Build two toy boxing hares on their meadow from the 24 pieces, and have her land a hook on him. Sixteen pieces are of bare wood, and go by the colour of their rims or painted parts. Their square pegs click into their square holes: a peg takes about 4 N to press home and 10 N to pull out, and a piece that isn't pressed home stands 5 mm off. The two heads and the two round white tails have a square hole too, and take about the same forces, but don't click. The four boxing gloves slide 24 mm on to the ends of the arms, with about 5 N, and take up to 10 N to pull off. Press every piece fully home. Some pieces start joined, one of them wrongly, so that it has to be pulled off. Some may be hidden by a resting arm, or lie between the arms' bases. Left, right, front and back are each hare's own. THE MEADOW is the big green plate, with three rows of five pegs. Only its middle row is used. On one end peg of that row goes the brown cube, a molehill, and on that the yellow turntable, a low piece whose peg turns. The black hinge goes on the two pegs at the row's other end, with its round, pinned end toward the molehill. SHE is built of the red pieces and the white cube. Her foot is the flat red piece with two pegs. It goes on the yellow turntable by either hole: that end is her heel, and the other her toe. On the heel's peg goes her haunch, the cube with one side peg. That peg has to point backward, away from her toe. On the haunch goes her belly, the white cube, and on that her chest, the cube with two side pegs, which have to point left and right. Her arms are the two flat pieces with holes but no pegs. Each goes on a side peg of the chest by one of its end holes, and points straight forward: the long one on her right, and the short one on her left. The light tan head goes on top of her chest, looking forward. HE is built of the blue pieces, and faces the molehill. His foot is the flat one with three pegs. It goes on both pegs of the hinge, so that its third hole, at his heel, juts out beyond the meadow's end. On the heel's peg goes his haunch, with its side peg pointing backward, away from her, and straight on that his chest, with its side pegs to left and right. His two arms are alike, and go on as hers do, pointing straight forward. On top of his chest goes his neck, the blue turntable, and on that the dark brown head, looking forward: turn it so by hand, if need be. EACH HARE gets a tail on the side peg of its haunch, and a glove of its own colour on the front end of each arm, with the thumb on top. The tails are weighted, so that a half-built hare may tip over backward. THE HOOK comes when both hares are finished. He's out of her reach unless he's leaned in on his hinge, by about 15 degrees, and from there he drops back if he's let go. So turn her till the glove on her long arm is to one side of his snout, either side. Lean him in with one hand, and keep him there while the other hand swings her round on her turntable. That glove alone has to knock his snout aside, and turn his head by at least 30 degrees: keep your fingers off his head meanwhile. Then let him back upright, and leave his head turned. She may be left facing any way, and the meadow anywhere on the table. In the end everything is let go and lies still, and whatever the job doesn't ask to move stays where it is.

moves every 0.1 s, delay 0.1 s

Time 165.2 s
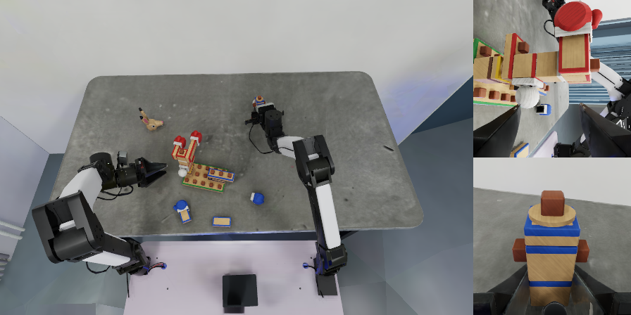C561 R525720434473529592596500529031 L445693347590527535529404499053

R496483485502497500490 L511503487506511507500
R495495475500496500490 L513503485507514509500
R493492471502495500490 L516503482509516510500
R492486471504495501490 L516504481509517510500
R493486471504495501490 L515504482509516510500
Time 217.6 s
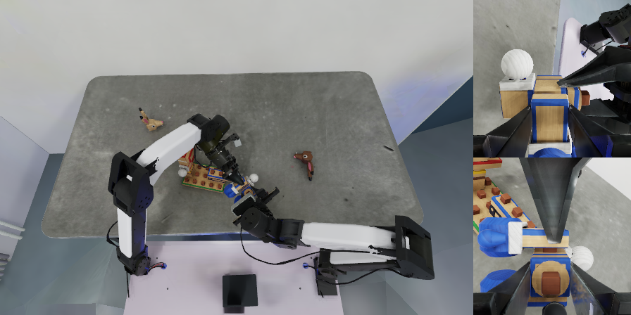C561 R510696328470549582577461551031 L508693333561564452514432428031

hold
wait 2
R495492503501501504490 L503504496
R491485504502501506490 L505507493500502500490
R491484505502501507490 L505507492
R491483505502501508490 L504506493
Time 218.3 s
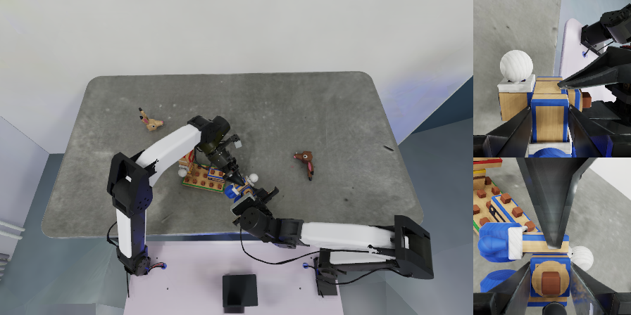C561 R510696329471549582577461551031 L509694333561564453514433427031

R490481505503501509490 L504506493
R490481505503501509490 L503505493
R490481505503501509490 L503505493
R492485504502501508490 L502503495
R494488503502501506490 L501502496
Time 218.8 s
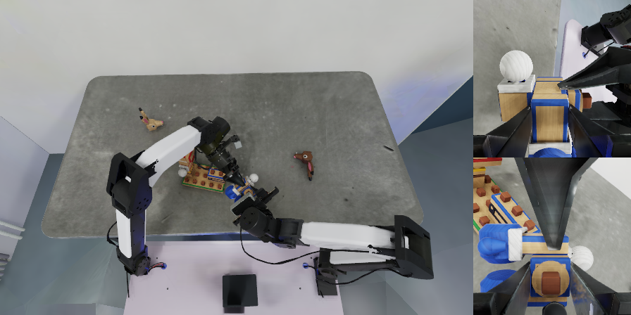C561 R510696328471550582576460551031 L509694333562563453514433427031

R495491502502500505490 L501500497500502500490
R496494502501500504490 L500500499
R498496501501500503490 L500499500501501500490
R499499500 L499499501
R500501499500500501490 L499498502501500499490
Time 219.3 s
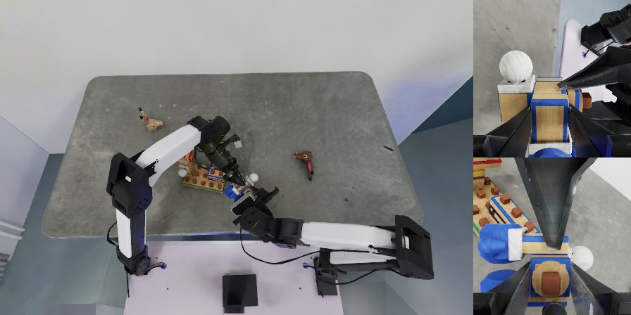C561 R510695329471549582577461551031 L509694333561564453513433427031

L499498502
L499498501
L499499502
L499499502
L499499502
L499499502
L499499502
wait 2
L500499499500500500490
L501500498499500500490
L501500498499500500524
L500500499499500500524
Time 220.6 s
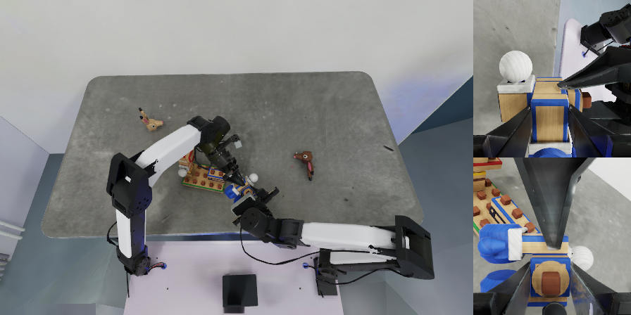C561 R510695328470548582577461550031 L509694332561564453513433427032

L500500499499500500519
L499502499
L500502499
L500502499
L499502499
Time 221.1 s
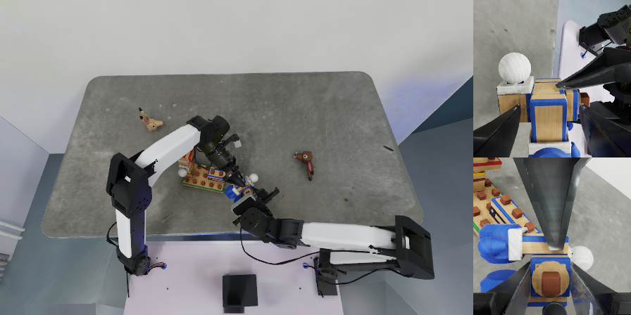C561 R510696328470549582578462550031 L509693333562563453512433427053

hold
hold
L495496503
L490491507
L483485513
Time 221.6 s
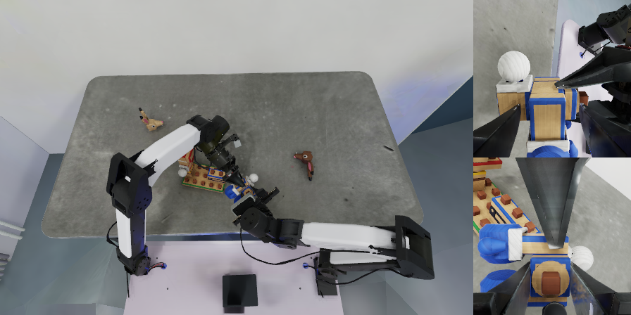C561 R510696328470549582577461551031 L508692333562563452513432427053

L479482515
L476479515501500501500
L475476514
R497495504496503501490 L474474509503497501500
R494489507493507502490 L473473502505494502500
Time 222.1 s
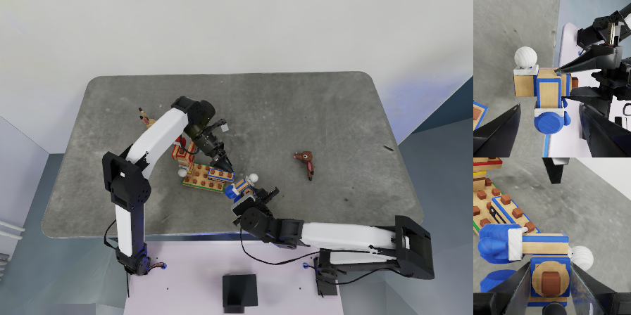C561 R510695329471549582577461551031 L498682341563564455515433427053

R493486508491509504490 L474470500507492502500
R494485509489512504490 L472472499507490502500
R495484511486514504490 L470476498507488503500
R497486511485515505490 L470484498508487503500
R499490510485516504490 L471491499509487503500
